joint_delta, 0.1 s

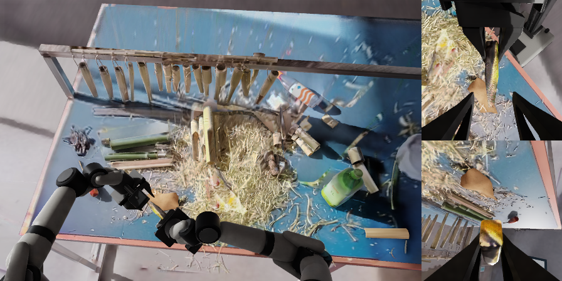R joints -34 16 -63 -123 -104 -60 -63, 359 163 158, 54 39 -75, -73 66 -19, 22. L joints -56 68 -56 -89 17 -41 -81, 394 223 212, -22 -50 -84, -74 64 -19, 49. Camera 42 20 1220, 49 0 -87, 1 -100 0

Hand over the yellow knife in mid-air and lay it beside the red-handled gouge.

R500500500500500500500479 L511493494495480502522501
